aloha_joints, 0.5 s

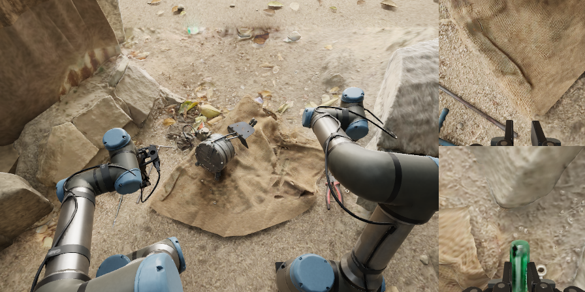R joints -99 -113 -99 -63 77 2, 544 -584 108, -8 -23 -97, -17 -95 24, 18. L joints -69 -70 -134 -65 86 90, 349 269 170, 3 -8 -100, -94 -34 0, 22. Camera -112 -24 1110, 55 0 -83, -1 -100 -1
[-1.208, -1.230, -2.342, -1.128, 1.509, 1.579, 0.25, -1.732, -1.968, -1.724, -1.091, 1.344, 0.031, 0.20]

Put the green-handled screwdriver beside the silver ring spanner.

[-1.208, -1.230, -2.342, -1.128, 1.509, 1.579, 0.25, -1.743, -2.006, -1.751, -1.026, 1.344, 0.019, 0.00]
